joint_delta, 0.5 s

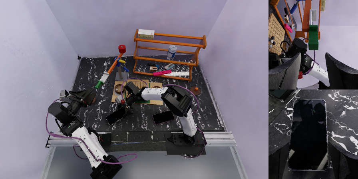R joints 52 122 75 -8 -62 -49, 171 141 44, -53 76 -38, 83 56 -4, 73. L joints 45 24 24 -6 67 -83, 216 277 265, 93 -37 -5, 4 -3 100, 44. Camera -117 18 845, 51 3 -86, 0 -100 -4

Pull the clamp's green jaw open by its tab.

R499482525479491498459 L500500500500500500501
